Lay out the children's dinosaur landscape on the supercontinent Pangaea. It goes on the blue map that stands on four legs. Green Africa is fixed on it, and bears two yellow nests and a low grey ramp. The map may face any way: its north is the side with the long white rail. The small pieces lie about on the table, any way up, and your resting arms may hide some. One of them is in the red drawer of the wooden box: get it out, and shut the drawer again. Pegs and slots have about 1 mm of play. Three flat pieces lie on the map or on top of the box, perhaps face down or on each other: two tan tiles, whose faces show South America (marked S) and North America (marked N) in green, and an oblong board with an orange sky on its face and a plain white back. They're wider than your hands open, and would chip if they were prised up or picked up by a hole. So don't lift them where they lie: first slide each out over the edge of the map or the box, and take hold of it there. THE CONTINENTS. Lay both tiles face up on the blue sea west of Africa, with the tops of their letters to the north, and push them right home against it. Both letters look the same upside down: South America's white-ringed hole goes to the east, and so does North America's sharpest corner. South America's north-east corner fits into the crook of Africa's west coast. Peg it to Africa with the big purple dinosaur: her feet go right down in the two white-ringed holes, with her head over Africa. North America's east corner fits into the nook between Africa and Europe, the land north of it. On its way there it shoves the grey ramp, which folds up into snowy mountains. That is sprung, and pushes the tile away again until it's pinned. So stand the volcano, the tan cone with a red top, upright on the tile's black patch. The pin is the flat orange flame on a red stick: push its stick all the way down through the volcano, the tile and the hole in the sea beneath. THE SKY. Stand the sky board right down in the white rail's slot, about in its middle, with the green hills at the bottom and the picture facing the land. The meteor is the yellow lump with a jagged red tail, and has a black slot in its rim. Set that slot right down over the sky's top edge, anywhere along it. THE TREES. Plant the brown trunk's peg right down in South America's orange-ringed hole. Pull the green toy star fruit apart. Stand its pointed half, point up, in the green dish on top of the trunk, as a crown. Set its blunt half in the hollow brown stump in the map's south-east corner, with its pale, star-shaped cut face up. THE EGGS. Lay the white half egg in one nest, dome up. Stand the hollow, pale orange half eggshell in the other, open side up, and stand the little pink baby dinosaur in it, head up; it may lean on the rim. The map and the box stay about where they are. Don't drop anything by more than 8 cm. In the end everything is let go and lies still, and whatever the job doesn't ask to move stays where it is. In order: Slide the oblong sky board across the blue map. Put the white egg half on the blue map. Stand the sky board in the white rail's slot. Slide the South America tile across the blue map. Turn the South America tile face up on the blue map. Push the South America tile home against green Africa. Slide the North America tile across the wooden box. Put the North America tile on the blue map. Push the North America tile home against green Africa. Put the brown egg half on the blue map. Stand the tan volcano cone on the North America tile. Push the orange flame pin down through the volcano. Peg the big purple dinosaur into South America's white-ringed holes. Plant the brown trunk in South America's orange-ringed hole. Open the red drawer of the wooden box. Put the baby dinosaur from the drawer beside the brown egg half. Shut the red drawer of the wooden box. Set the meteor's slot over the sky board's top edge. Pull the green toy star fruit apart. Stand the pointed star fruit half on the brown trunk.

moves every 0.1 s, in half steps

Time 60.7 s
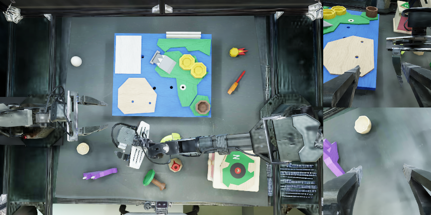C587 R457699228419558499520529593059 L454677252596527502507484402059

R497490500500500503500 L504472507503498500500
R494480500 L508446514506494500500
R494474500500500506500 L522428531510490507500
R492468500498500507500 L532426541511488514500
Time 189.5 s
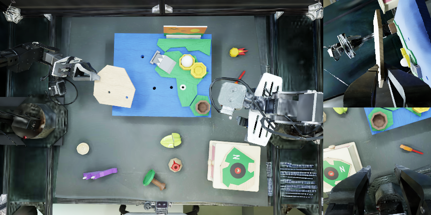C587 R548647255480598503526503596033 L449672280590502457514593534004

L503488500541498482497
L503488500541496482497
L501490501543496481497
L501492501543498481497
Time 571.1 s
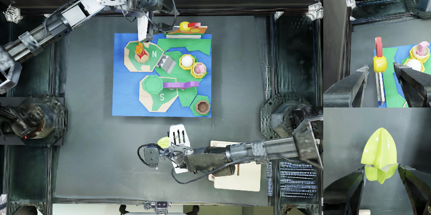C587 R507702230480597512488485598045 L509660321588547498495505400035

R515540504502502493490
R515542504502502493490
R515538504502502493490
R515538504502502493490
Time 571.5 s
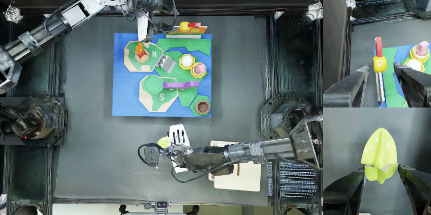C587 R506705230480597512488485598045 L509660321588547498495505400035

R515538504502502493490
R515540504502502493490
R517538503502502493490
R518538504502502493490
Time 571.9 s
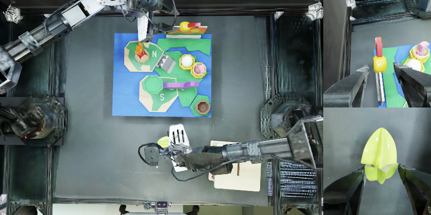C587 R506707230480597512488485598045 L509660321588547498495505400035

R518536504502502493490
R517532503502502493490
R515528504502502493490
R518526504500502492490
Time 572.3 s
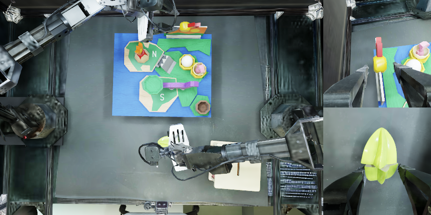C587 R506709230480597512488485598045 L509660321588547498495505400035

R518524504500502492490
R517524503502502493490
R517524503502502493490
R513518504500502494490
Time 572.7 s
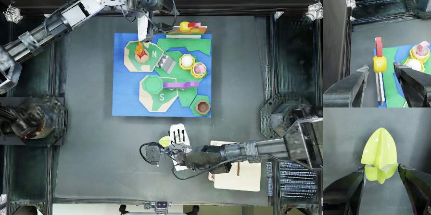C587 R508711230482598512488485598045 L509660321588547498495505400035

R508510503
R504504501
R501504501
R500500500
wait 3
R499500499500500500515
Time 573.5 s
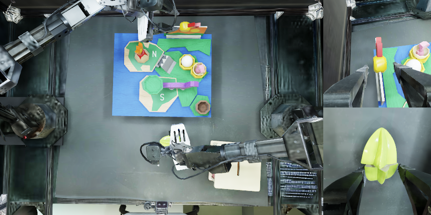C587 R508711230483598512488485598045 L509660321588547498495505400035

R500500500500500500515
R500500500500500500513
R497496500
R499496499
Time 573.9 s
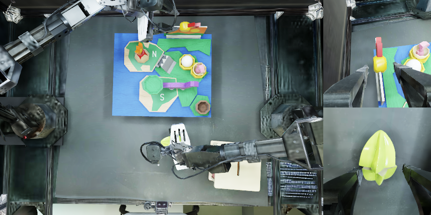C587 R509712230484598512488485598058 L509660321588547498495505400035

R499496499
R499496499
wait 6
R499500499494502503500
R499502496489506506500
R500504497482508507500
R500504497476510507500
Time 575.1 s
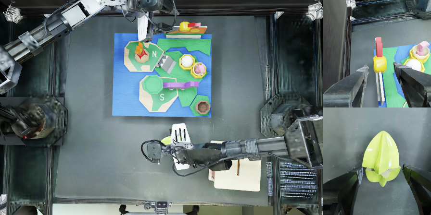C587 R508713229481598505491493599058 L509660321588547498495505400035

R500506500476510507500
R500506500479510507500
R501504499487508504500
R501500501494504503500
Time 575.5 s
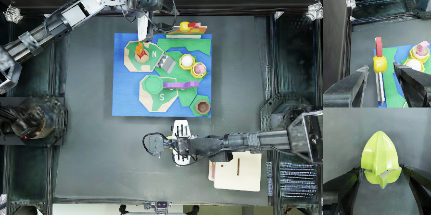C587 R508714229478597496497503600058 L509660321588547498495505400035

hold
hold
R500498503500500500460
R500498503500500500460
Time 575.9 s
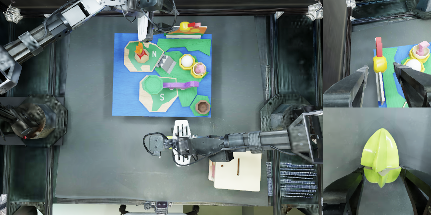C587 R508714229478597496497504600045 L509660321588547498495505400035

R500498503500500500460
R501498501500498500460
R501500501500498500460
R501500501500500500460
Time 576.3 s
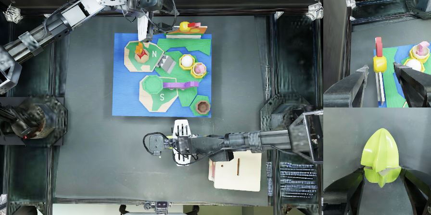C587 R509714229477597496497504600044 L509660321588547498495505400035

R500480500
R500460500
R497434500
R490418498
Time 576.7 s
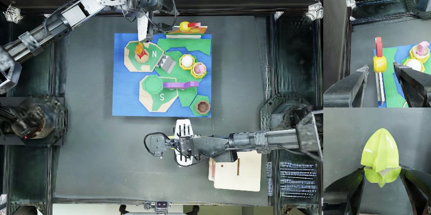C587 R510709229479598496497504600044 L509660321588547498495505400035

R487438496
R487466498
R487486498
R487488498
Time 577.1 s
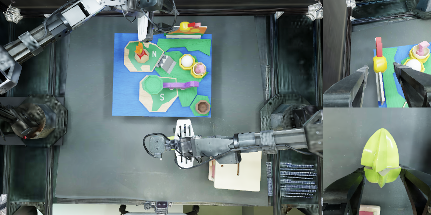C587 R510702229479598496497504600044 L509660321588547498495505400035

R487490498
R487490498
R490492498
R493496498
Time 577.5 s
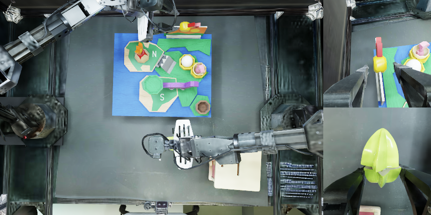C587 R509702229478597496497504600044 L509660321588547498495505400035

R496496499
hold
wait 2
R499476501 L492488494493502501500
R497452503 L486478486484504501500
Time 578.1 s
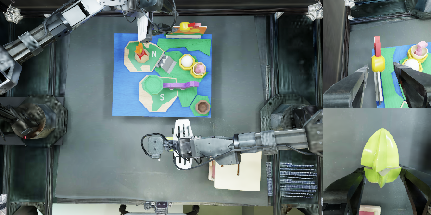C587 R508699229478597496497504600044 L509660319588548495494502400035

R490434521501508507490 L473462484479504504505
R485432537503514511490 L469452485476504504505
R484436546504516513490 L468450484479506504500
R482442554504516513490 L466454483479506507508
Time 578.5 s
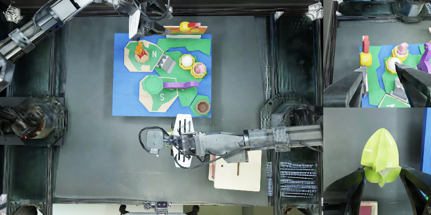C587 R506687235471596499505502600044 L503655316586550485491485401041

R481444558504518516490 L462456481477504508508
R481446563504520518490 L459454481479504510505
R482446565504522518490 L455458482480504511508
R484446566505522520490 L454458481479504512508
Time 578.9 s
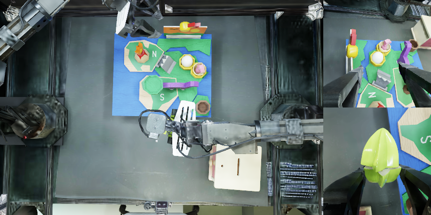C587 R503679244462593504515501599044 L497649312582552476491471405050

R486452563507520518490 L455462482480502514505
R488452565505520520490 L454464481481500515505
R489454569505522520490 L451466478481500518500
R492462566504520518490 L455470482483502517500
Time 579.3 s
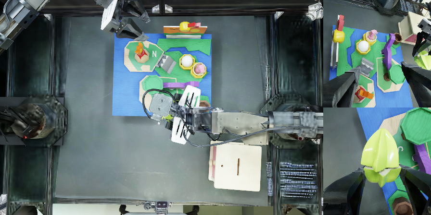C587 R501669257451586514530502595044 L488644307575557467495455411058

R496466568505520520490 L458478480483500517500
R500468572505522520490 L461484474483498520500
R503478564505520517490 L471488476484498518500
R509486567507518516490 L496506476491500511500
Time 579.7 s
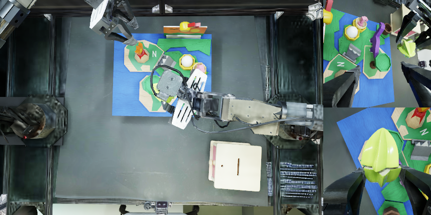C587 R500661269442578523542504591044 L482642303569561462502445416058

R510490571507518518490 L520524475497500506500
R512494564507516516490 L529528475
R509500564504516516490 L520522480
R506504561504514516490 L509512489
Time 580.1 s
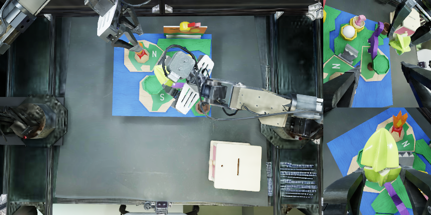C587 R501656280435569532550507586044 L485644299569562461502445416058

R505508557505514514490 L503508497
R505512542504510510490 L501506499
R495522527 L500504500
R490530518 L500504500
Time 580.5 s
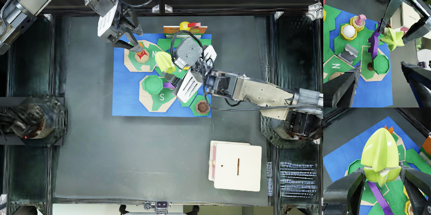C587 R501655287432563537554510583044 L485645299568562461503445417058

R487538515 L501504499
R489540514500500494490
R487534513
R487532513500500497490
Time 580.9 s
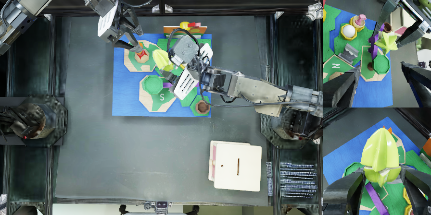C587 R499658289432563537555510583044 L485645299568562461503445417058

R486530511
R486528511
R489524508
R494520506
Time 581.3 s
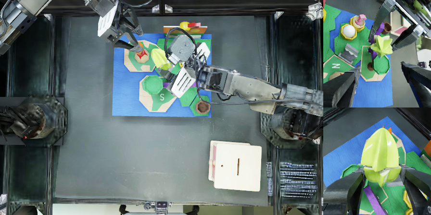C587 R497660291432563537555510583044 L485645299568562461503445417058

R496516504
R494516503
R496518501
R497516503
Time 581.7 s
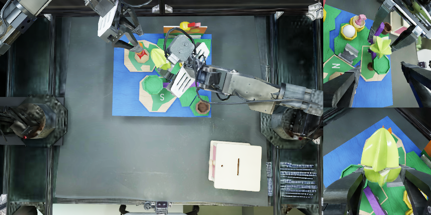C587 R497661291432563537555509583044 L485645299568562461503445417058

R497512503
R499508501
hold
hold
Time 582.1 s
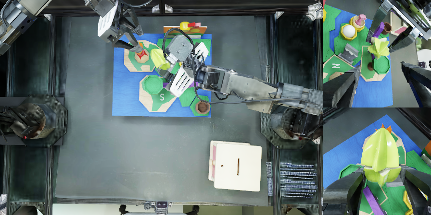C587 R497662291433564537555509583044 L485645299568562461503445417058

hold
L516520490493500498500
L529536483487498496500
L526532483489498494500
L527526479490500496500
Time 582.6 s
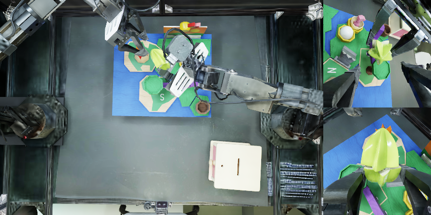C587 R497662291433564537555509583044 L488649298570559459502441419058

L526524481493498496500
L521520485
L520514483
L520512486
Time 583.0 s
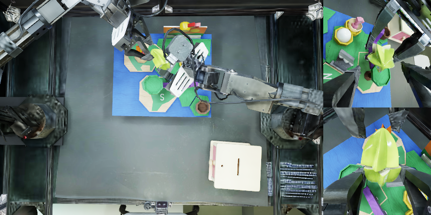C587 R497662291433564537555509583044 L492653295571557459502439421058

L520514486
L511510489
L509508492
L510506490
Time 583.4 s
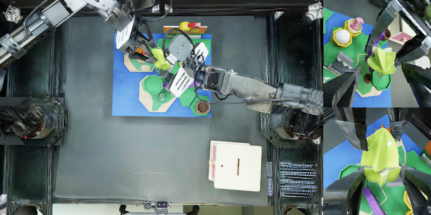C587 R497662291433564537555509583044 L494655294571557459502439421058

L514508489
L516510487
L513508487
L507504493
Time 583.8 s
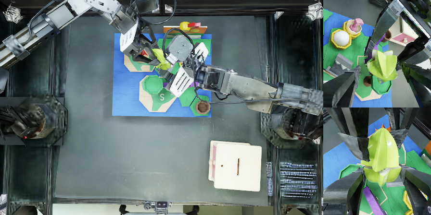C587 R497662291433564537555509583044 L496656293571557459502439421058

L503502494
L501500496
L501500496
L501500496500502500460
L501500496500502500460
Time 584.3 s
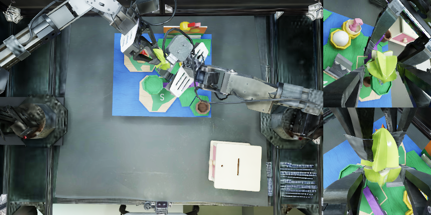C587 R497662291433564537555509583044 L496656293571556458502439421046

L501500499500502500460
L500500500499500501463
L500498500500500500464
L501498501500500500465
L501498501500500500465
hold
